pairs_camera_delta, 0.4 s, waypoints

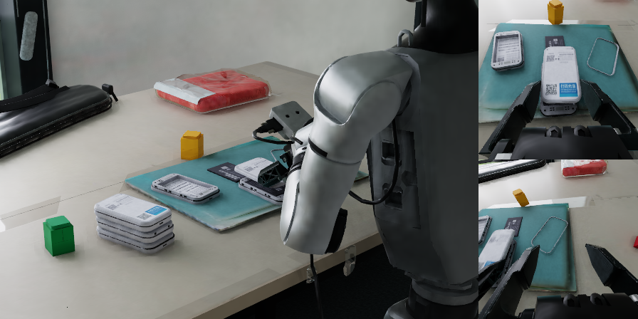R 161 -41 1427, -60 30 74, 73 -16 66, 72. L 60 23 1338, -48 30 83, 78 -29 56, 59. Camera 550, 0 -93 -37

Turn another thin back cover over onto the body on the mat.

R: position x=+8 y=+2 z=+5 rotation rx=+2.5 ry=+2.8 rz=-3.0 grip=+1 | L: position x=-3 y=+9 z=+1 rotation rx=-2.2 ry=-2.0 rz=+1.6 grip=-11
